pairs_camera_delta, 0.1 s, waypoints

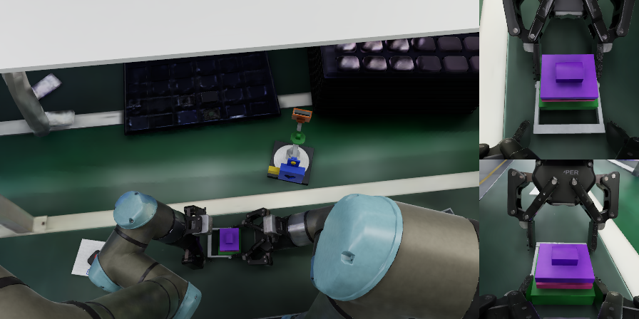R -7 212 1016, -81 26 53, -2 -90 43, 67. L -80 215 1020, 42 38 82, 2 90 -43, 86. Camera 1024, 0 -43 -90

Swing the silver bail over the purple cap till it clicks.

R: position x=+0 y=+0 z=+0 rotation rx=+0.0 ry=-0.2 rz=+0.0 grip=-9 | L: position x=+0 y=+0 z=+0 rotation rx=-0.2 ry=-0.5 rz=+0.3 grip=-18
